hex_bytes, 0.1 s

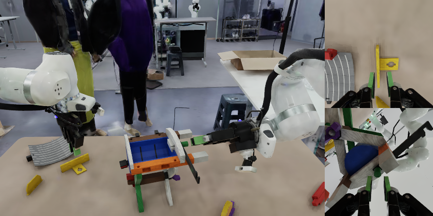R 90 385 575, -97 2 -24, 18 -65 -74, 25. L -317 497 698, 0 100 0, 69 0 -73, 24. Camera 567, -1 44 90, 100 2 0

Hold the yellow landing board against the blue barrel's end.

800800800800800800B887FE7F082180280681DB9E
